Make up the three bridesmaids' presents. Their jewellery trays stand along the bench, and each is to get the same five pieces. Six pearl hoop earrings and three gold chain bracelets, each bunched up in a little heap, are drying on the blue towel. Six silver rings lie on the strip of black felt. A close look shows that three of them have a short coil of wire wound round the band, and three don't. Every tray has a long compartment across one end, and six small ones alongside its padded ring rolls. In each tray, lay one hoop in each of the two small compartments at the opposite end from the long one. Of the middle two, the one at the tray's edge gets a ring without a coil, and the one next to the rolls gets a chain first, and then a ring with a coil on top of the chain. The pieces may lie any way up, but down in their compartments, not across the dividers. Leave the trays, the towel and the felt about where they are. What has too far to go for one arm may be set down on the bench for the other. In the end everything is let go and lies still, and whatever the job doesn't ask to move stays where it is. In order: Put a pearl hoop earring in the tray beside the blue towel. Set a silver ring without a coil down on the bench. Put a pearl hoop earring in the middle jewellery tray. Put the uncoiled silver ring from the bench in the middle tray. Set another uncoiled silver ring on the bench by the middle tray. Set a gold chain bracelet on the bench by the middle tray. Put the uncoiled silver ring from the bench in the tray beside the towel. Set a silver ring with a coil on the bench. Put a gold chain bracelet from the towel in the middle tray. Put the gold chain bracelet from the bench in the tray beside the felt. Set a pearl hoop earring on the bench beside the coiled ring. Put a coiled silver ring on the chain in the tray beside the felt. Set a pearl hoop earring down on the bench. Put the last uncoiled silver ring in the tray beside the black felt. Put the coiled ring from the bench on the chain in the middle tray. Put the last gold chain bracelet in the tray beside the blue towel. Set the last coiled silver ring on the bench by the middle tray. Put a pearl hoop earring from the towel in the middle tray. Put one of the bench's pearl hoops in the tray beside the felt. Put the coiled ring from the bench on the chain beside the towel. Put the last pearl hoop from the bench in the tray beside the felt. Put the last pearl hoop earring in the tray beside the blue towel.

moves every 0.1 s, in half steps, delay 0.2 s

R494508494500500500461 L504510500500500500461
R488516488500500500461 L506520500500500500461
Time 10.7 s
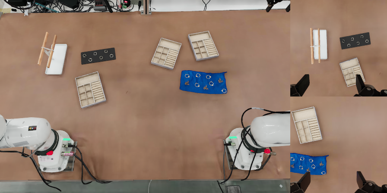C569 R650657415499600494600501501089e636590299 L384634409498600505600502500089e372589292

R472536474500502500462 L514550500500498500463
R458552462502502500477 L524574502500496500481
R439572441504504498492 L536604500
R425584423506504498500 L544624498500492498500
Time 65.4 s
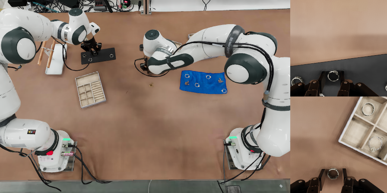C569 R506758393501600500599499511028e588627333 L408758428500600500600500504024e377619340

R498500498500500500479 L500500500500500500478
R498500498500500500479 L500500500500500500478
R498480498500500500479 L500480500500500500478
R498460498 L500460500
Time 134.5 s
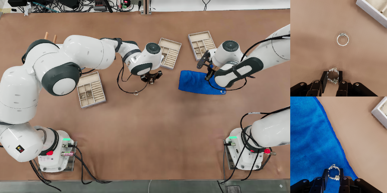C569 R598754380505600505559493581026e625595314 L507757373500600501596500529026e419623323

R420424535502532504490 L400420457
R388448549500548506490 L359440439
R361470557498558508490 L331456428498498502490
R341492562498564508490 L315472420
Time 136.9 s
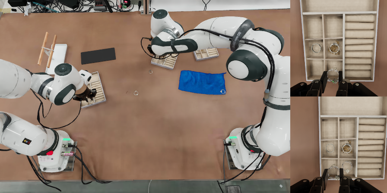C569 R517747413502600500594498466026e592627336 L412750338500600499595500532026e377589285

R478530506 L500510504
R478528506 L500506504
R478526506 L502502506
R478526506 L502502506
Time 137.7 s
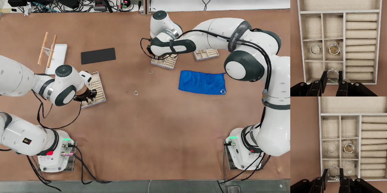C569 R515750414501600499594499465026e590629337 L412752339500600499595500531026e378589288

hold
R502494502
R504492500
R504494498
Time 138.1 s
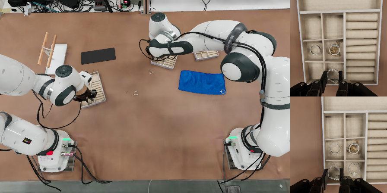C569 R514752414500600500594499465026e589631337 L412752338500600499595500531026e378589289

R506496496
R506496494
R506496494
R506496494
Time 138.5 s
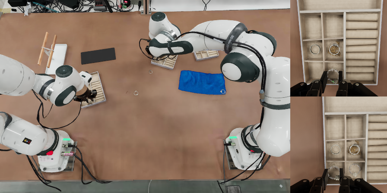C569 R514751415500600500593500464026e589631337 L412752338500600499595500531026e378589289

R506496494
R506496494
R506496494
R506498494
R506498496
R504498496
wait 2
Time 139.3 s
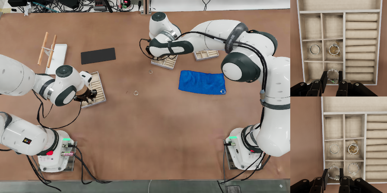C569 R514751414501600500594499465026e589631337 L412752338500600499595500531026e378589289

hold
hold
hold
R498502500500500500540
R498500500500500500540
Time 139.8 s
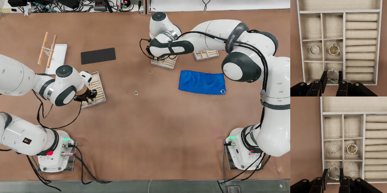C569 R515751414501600500594499465026e589630337 L412752338500600499595500531026e378589289

R498500500500500500540
R498500500500500500534
R498482500500500500522
R498462500500500500510
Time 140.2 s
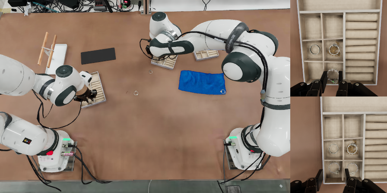C569 R515751414501600500594499465058e589630337 L412752338500600499595500531026e378589289

R488462474500490500500
R479470448500480500500
R467498412500468500500
R461524386500460498500
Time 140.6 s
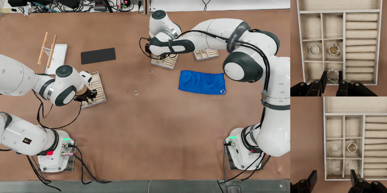C569 R513747412500600499595500468068e589628335 L412752338500600499595500531026e378589289

R463540394502462498500
R469548412506466498500
R486544454508478498500
R498540488508486498500
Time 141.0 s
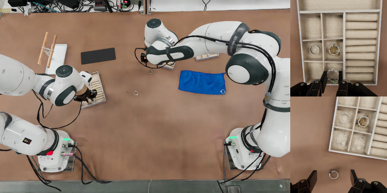C569 R506751394500600496599499486068e588625332 L412752338500600499595500531026e378589289

R504532510508492500500
R504528522510494500500
R502528524510496500500
R500528522508498500500
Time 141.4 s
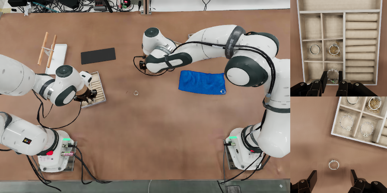C569 R506755390500600496600499491068e587625331 L412752338500600499595500531026e378589289

R498524522508498500500
R498520524508498500500
R498516524508498500500
R498514524508498498500
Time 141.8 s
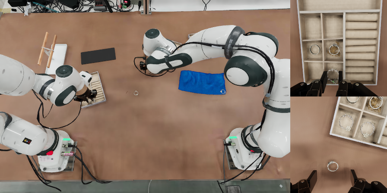C569 R506756390500600496600499491068e587626331 L412752338500600499595500531026e378589289

R496514524508498498500
R496514520508498500500
R494510516
R494506510
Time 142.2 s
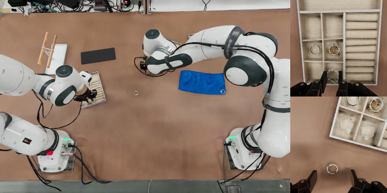C569 R506757391500600498600500493068e587626331 L412752338500600499595500531026e378589289

R496502506
R496498504
R498496500
hold
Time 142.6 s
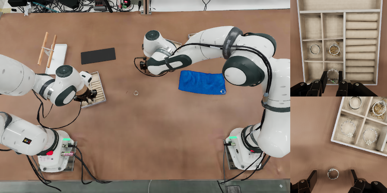C569 R506759393500600500600500492068e586627332 L412752338500600499595500531026e378589289

R500498496
R502500496
R502500496
R504500498
R504500498
R504500498
R504500498
hold
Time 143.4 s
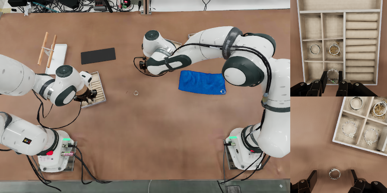C569 R505758393500600500600500492068e586627332 L412752338500600499595500531026e378589289

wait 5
R502498498500500498460 L500500500500500500540
R502498498500500498460 L500498500500500500540
R500498500500500500460 L500498500500500500540
R500498500500500500460 L500500500500500500531
R502500500500500500463 L500480500500500500518
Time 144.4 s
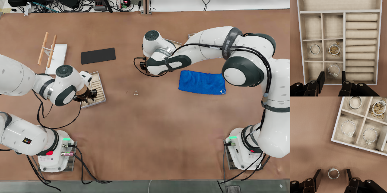C569 R505758393501600500600499492038e586627332 L412752338500600499595500531050e378589288

R502502500500500500472 L500460500500500500505
R500502500500500500479 L514446502
R500502500500500500479 L528436506
R500482500500500500479 L560450509
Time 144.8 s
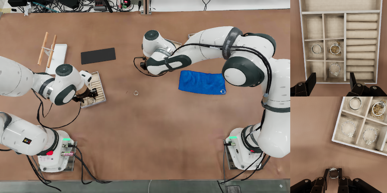C569 R506758393501600500600499492022e586627332 L412749339499600498595502531068e376589284

R500462500 L588470511
R500440500 L618490513500500498500
R500420500 L638506517
R512414504 L652516522
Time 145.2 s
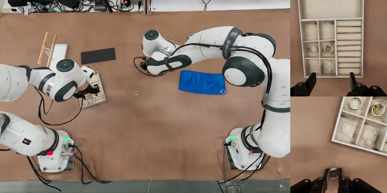C569 R506756393501600500600499492022e586626331 L420741342499600502595500530068e375588278

R524418506 L658526524492500498500
R558438517496494502490 L660534526490502498500
R590456529496492502490 L660538528490502500500
R626472543496488504490 L660542528490500500500
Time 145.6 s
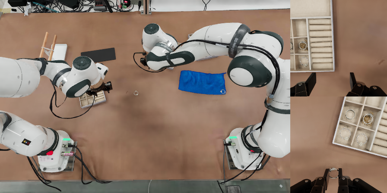C569 R508746396502600502600498492022e590621330 L440738345500600504596499530068e381589285

R647482551496486504490 L660544528492500500500
R657484556496484506490 L656554526492500500500
R657486558496484508490 L648562523492500500500
R653486556498484508490 L632574519492500500500
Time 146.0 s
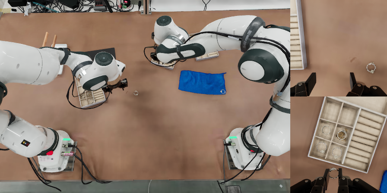C569 R529744405504600501600496497022e598616331 L461739350499600504596500529068e390593298

R649484555498484510490 L616582519492500500500
R647484555498484510490 L586588515492500500500
R645484557498484510490 L564588513494500500500
R643484559500484510490 L540584508
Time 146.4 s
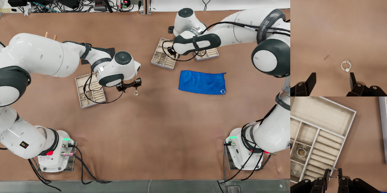C569 R555744416505600500600495505022e609612333 L478745352500600503596499528068e398600308

R639486561500484510490 L526578504
R627486557500484510490 L518568502
R617486555500486510490 L516562500
R598486549502488510490 L514556498
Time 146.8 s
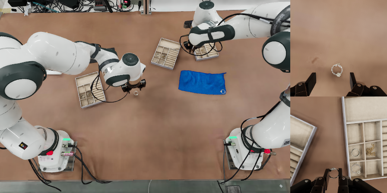C569 R580744426505600499599496512022e617611335 L481752354499600501596501527068e403605314

R580486545502488510490 L514552498
R550500536502490510490 L516546496
R528514530502492510490 L516542496
R504526524502496510490 L516540498
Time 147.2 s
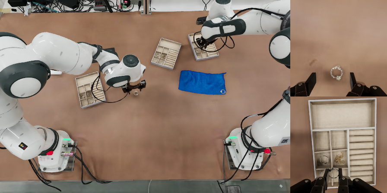C569 R597744432504600499598496518022e623611337 L481754354499600501596501528068e404606315

R488536520502496510490 L514538498
R482536518502498510490 L514538498
R482530518502498508490 L512536496
R484522520502498508490 L508528496
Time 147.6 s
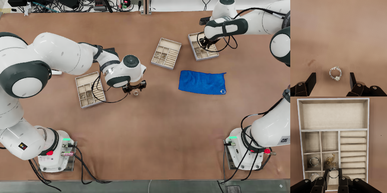C569 R599748432504600499598496519022e625612338 L482755354499600501596500528068e406607316

R484514522502498508490 L506516498
R484508522504498508490 L502504502
R484504522504498508490 L500494502
R486502522504498508490 L496490502
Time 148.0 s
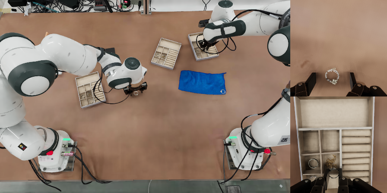C569 R599751432504600498598497519022e624614340 L483760353500600500596500528068e408610318

R486500520502498508490 L496490500
R486500520502498508490 L494492498
R486500520502498508490 L494492498
R488500518502498506490 L494492498
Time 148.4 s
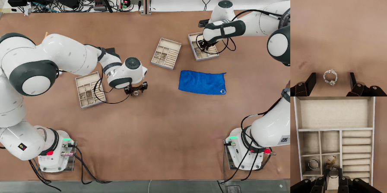C569 R599751432503600498598497519022e624614340 L483760354500600500596500528068e408610318

R492502512 L494492498
R496502506 L492494496
L492496496
L490498494
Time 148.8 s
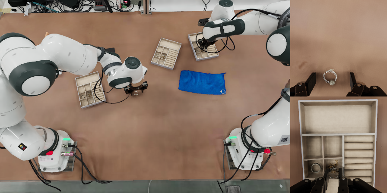C569 R597751435501600499598500520022e624615341 L484759354500600501596499528068e408610318

L490500494
L492500494
L496500496
hold
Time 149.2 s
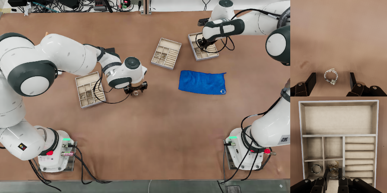C569 R597751435500600499598500520022e624615341 L483759354500600501596500528068e407609318

hold
hold
hold
R500498498500500500540 L500500500500500500460
R500498498500500500540 L500500500500500500460
